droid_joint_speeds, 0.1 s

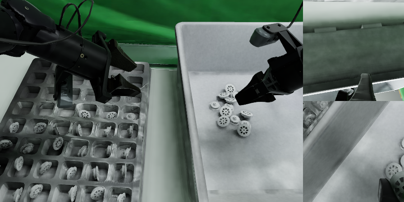R joints 5 104 -76 40 56 -52, 391 -148 121, 18 54 -82, 64 -70 -32, 26. L joints -13 107 -77 -55 49 -75, 409 78 144, 25 -69 -68, 97 17 18, 53. Camera 29 33 509, 66 1 -75, 2 -100 1

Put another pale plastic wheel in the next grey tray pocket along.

[0.02, -0.02, 0.08, 0.61, -0.04, 0.13, 0.96, -0.23, 0.07, 0.07, -0.74, -0.16, 0.70, 0.45]
